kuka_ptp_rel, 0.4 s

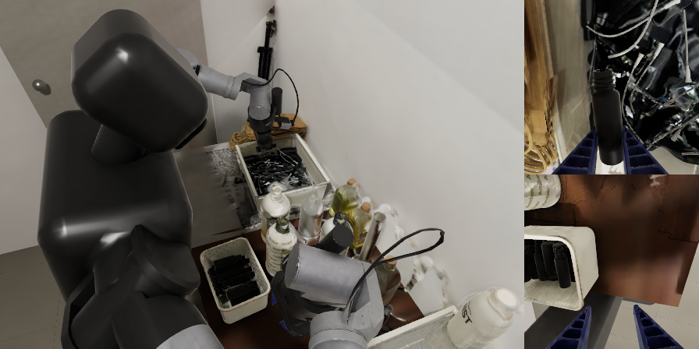R joints -46 -88 44 -135 -98 69 -34, 216 -191 198, -6 30 -95, 0 -95 -30, 39. L joints -64 69 -73 -71 73 63 72, 452 454 93, 18 24 -95, -12 -96 -26, 23. Camera 65 -454 906, 28 66 -70, 92 -39 0

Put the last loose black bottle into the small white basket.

R: GRIP(39.9)
L: PTP_REL {A1 1.38, A2 1.76, A3 4.83, A4 -4.10, A5 -1.67, A6 3.95, A7 -1.03}
L: GRIP(10.0)
